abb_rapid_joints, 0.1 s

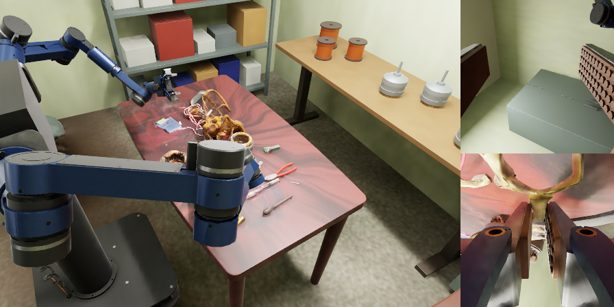R joints -19 47 -78 -33 -46 -108, 434 -143 73, -14 71 -69, -89 -39 -23, 9. L joints 37 49 -72 -45 -82 53, 479 141 353, 7 -89 45, -8 -46 -88, 59. Camera 120 -840 918, 39 64 -66, 85 -52 0
T_ROB_R: MoveAbsJ [-18.6,46.7,-78.2,-33.1,-46.2,-107.9], vmax, fine, tool0;
T_ROB_R: g_MoveTo 9.0;
T_ROB_L: MoveAbsJ [37.5,48.8,-71.6,-45.3,-81.7,52.8], vmax, fine, tool0;
T_ROB_L: g_MoveTo 59.5;

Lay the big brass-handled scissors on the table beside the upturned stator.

T_ROB_R: MoveAbsJ [-18.7,47.5,-77.0,-33.0,-47.1,-107.6], vmax, fine, tool0;
T_ROB_R: g_MoveTo 0.0;
T_ROB_L: MoveAbsJ [37.4,49.3,-70.5,-45.0,-82.1,52.4], vmax, fine, tool0;
T_ROB_L: g_MoveTo 60.3;
